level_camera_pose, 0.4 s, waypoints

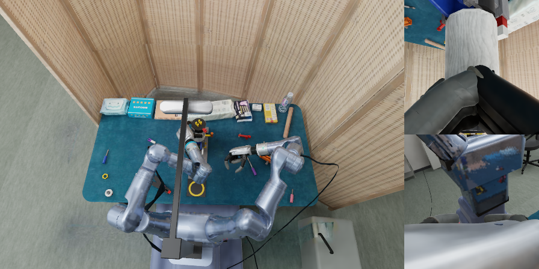R 149 1050 348, -39 34 -85, -86 20 47, 33, tips -10 100 121, -23 125 146, -29 85 92, -45 83 82, -60 78 70. L -20 1023 561, 65 49 58, -66 -2 75, 71, tips 0 80 131, 14 140 146, 19 65 66, 34 65 59, 50 71 53. Camera 1322, 0 89 46, 100 0 0
R537763337461534415414520547033t500500500i500500500m500500500r500500500l500500500 L495756390565549558434498575071t500500500i500500500m500500500r500500500l500500500

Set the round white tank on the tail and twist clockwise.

R537763337461534415414520547038t500500499i500499500 L495757390567546559434498575026
